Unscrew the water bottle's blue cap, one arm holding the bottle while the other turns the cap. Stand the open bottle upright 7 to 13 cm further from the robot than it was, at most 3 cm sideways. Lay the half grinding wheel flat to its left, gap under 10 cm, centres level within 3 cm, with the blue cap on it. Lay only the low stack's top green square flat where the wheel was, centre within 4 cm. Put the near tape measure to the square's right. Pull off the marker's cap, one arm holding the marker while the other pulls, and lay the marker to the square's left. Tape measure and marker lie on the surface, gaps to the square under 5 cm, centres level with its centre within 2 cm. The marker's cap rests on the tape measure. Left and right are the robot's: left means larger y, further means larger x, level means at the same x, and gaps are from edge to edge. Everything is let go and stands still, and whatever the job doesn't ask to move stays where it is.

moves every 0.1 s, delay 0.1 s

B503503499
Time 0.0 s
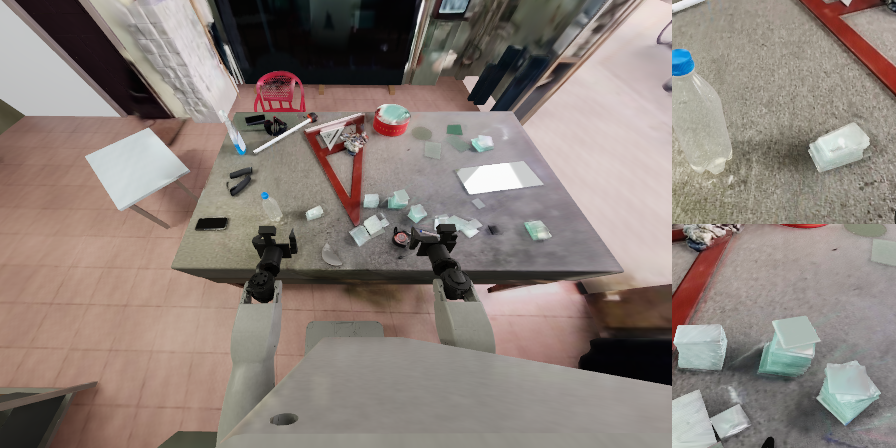C562 R581646329501532595600497500089e576640170 L452648326497535594600500503089e462640167 E500562

L498500500 B507507500
L498500500 B511510500
B513513500
B515514500
B515514500
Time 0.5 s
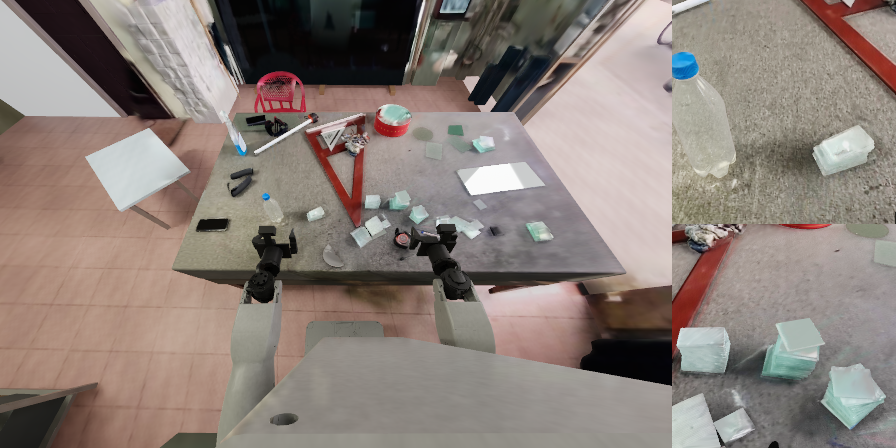C561 R579647329501532595600497500089e574641169 L451650326498535594600500502089e460641167 E500562

B515514500
B515514500
B515514500
B515514500
B515514500
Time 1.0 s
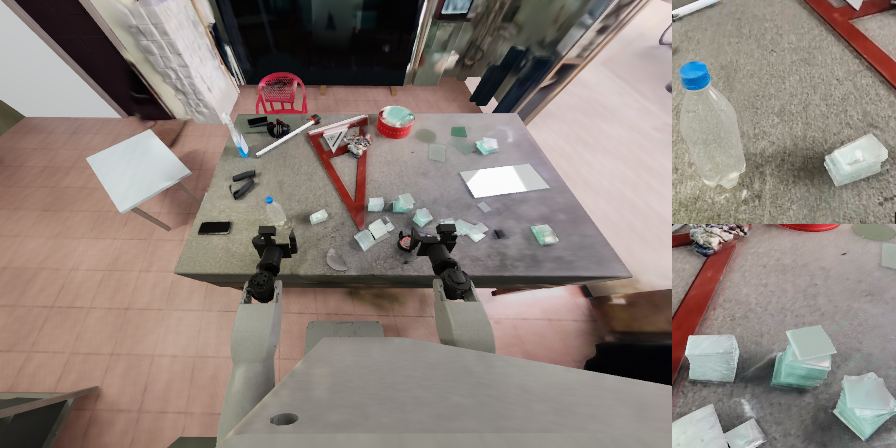C562 R583649328502532595600497499089e576643169 L455651327498535594600500502089e463643167 E500562

B514513500
B514513500
B514513500
B515514500
B515514500
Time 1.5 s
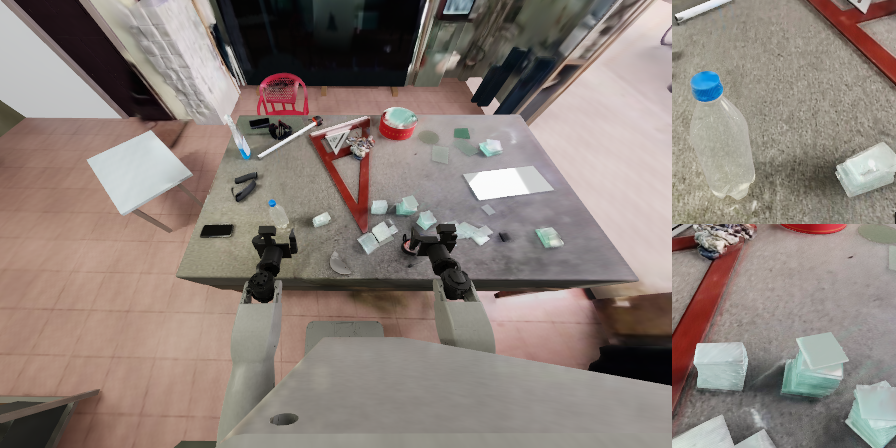C562 R578646331502532595600497499089e572640171 L450648329498535594600500502089e458639170 E500562

B515514500
B515514500
B515514500
B515514500
B515514500
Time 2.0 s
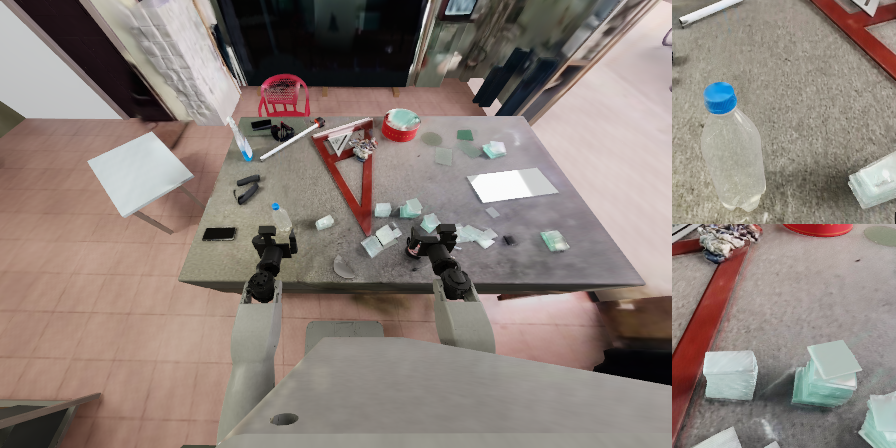C562 R577647328501532595600497500089e572641169 L449650325497535594600500503089e459641166 E500562

B515514500
B514514500
B514514500
B514514500
B515514500
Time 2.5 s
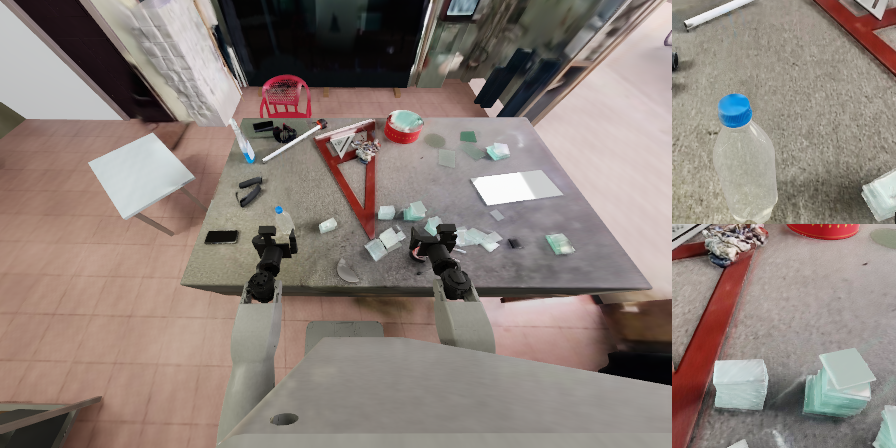C562 R581647325501532595600497500089e577641166 L453649322497535594600500503089e463640164 E500562

B515514500
B515514500
B515514500
B515514500
B515514500
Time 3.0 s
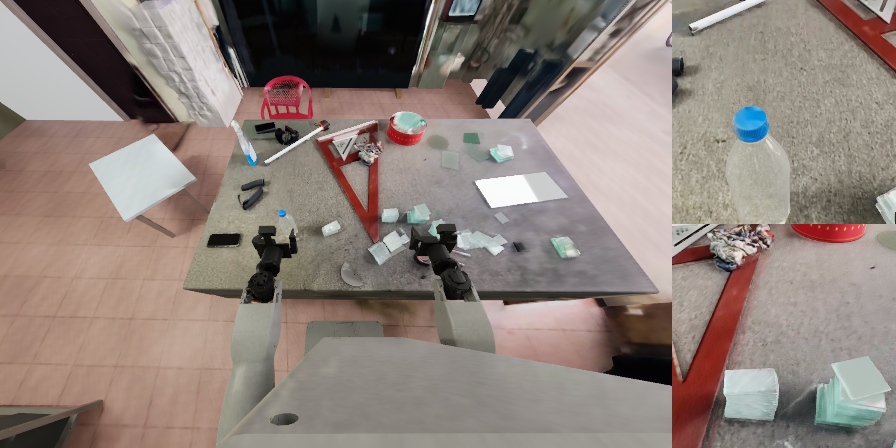C562 R579648325502532595600497499089e572642166 L450650324498535594600500502089e459641165 E500562

B515514500
B515514500
B515513500
B515513500
B514513500
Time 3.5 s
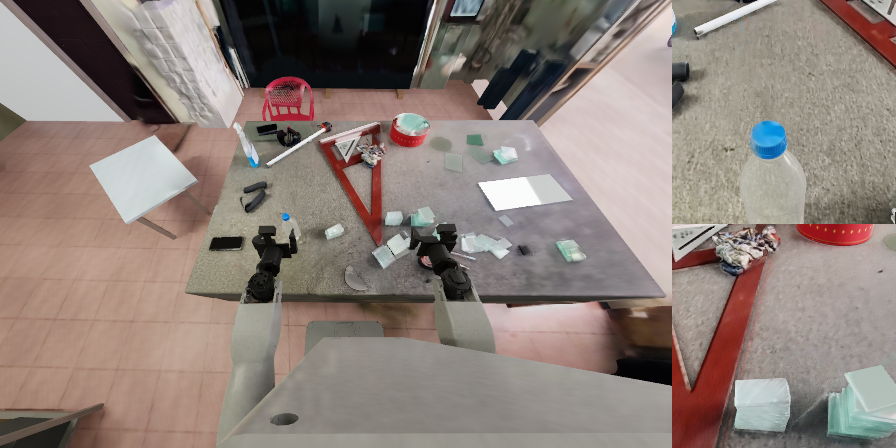C562 R583647324502532595600497499089e576641165 L454649323499535594600500501089e462640164 E500562

B514514500
B514514500
B515514500
B515514500
B515514500
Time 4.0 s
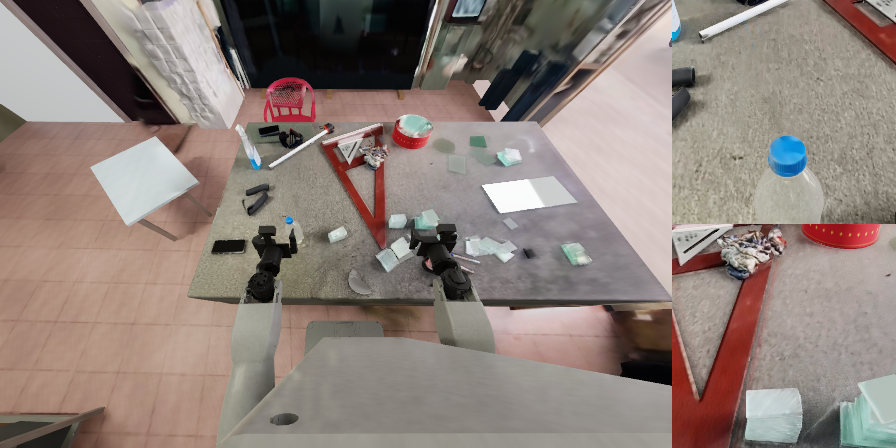C562 R583646323501532595600497500089e577640164 L455649321498535594600500502089e464640162 E500562

B515514500
B515514500
B515514500
B515514500
B515514500
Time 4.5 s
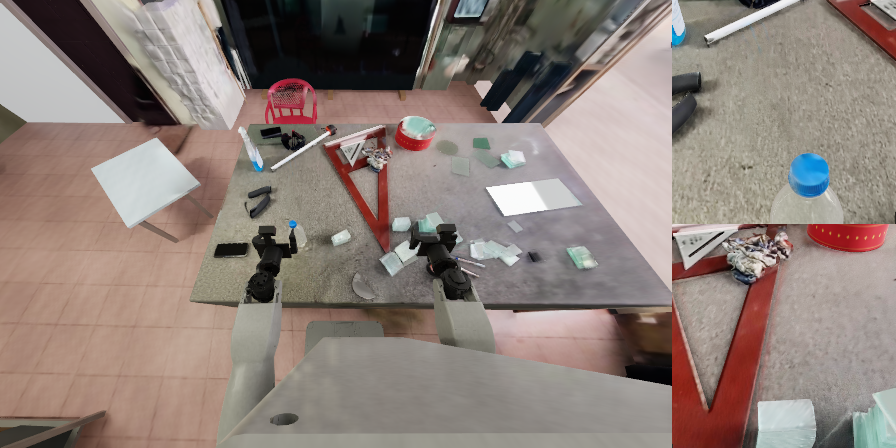C563 R575646319503532595600497498089e566640159 L447648319500535594600500500089e452640160 E500562

B514514500
B514514500
B514514499
B515514500
B515514500
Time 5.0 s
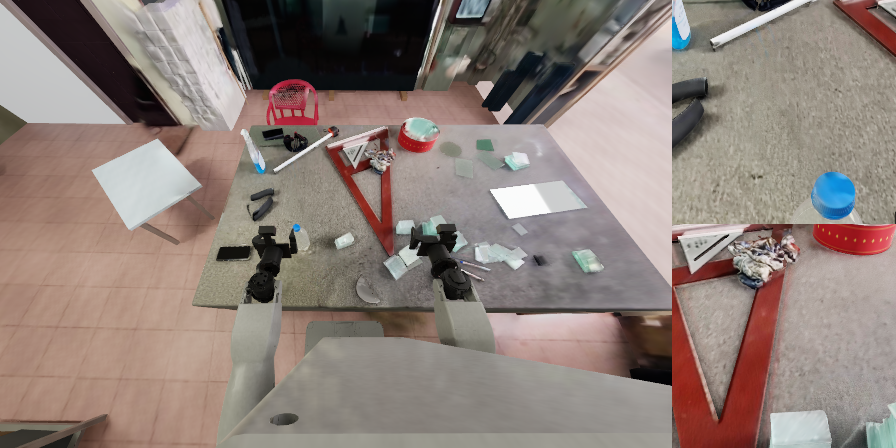C561 R582649325502532595600497499089e575643166 L453651324498535594600500502089e462643165 E500562

B515514500
B515514500
B515514500
B515513500
B515513500
